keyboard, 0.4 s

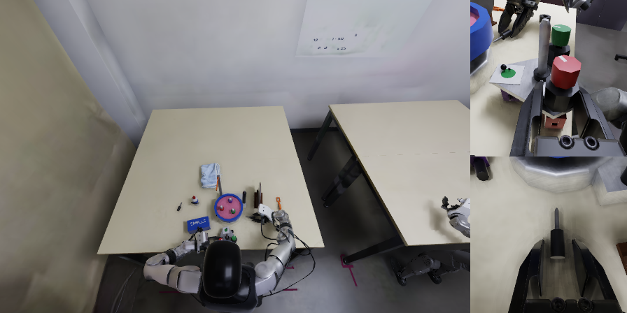R 94 1062 384, -82 55 16, 21 2 98, 28. L -85 1019 245, 97 20 17, 18 -3 -98, 29. Camera 1072, -1 79 62, 100 2 0

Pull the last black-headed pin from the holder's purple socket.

R> d3 r3 L> x29
